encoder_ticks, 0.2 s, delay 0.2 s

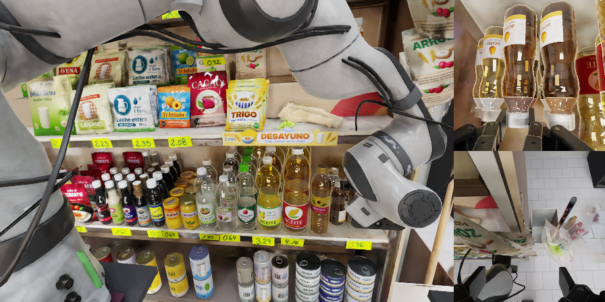R joints -5 -63 -7 -162 -2 127 -8, 349 -370 615, 47 -1 -88, -3 -100 -1, 88. L joints -57 70 -3 -79 108 122 32, 524 -252 149, 93 0 -37, 0 100 0, 29. Camera -206 -14 556, 91 20 -37, 18 -98 -8
1990,1327,1970,205,2025,3488,1957,88,1397,2847,2010,1147,3272,3437,2411,29

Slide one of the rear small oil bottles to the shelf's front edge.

1990,1327,1970,205,2025,3488,1957,88,1377,2783,2026,1041,3394,3479,2339,0
